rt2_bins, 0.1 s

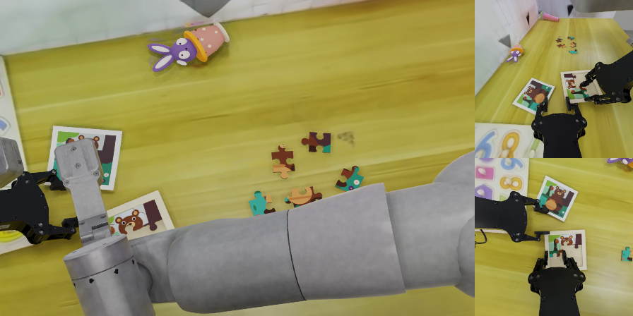R 396 157 22, 42 9 -90, 20 -98 0, 36. L 475 203 20, 17 -81 -57, -98 -20 -1, 46. Camera 120 54 886, 40 -8 -91, -19 -98 0

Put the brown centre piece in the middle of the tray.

0 128 128 129 128 128 128 103 128 128 128 128 128 128 93
